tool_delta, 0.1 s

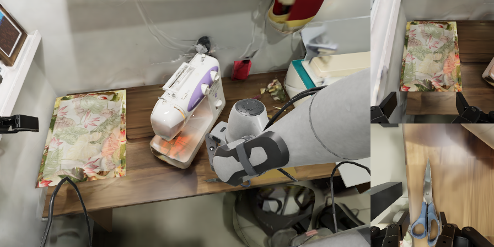R 156 792 355, 1 100 -3, -10 3 99, 49. L -402 462 314, -6 87 49, 99 -1 14, 88. Camera 867, -1 81 58, 100 1 0

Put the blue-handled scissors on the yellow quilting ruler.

R503502505497501503499
